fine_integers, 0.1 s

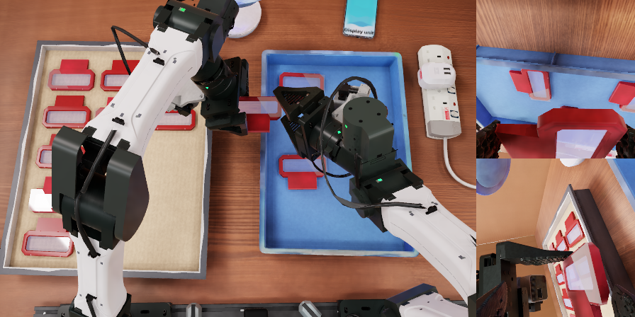R 350 -53 173, 68 63 -39, -31 -24 -92, 69. L 356 16 140, -16 -41 -90, 99 -7 -14, 70. Camera 35 22 888, 30 0 -95, -1 -100 -1
35013,-5335,17334,-18246,8377,-5093,6879,35600,1634,13989,20822,20002,-6091,6972

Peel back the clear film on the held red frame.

35028,-5363,17334,-18243,8385,-5098,6966,35705,1851,13810,20777,20081,-6077,5462
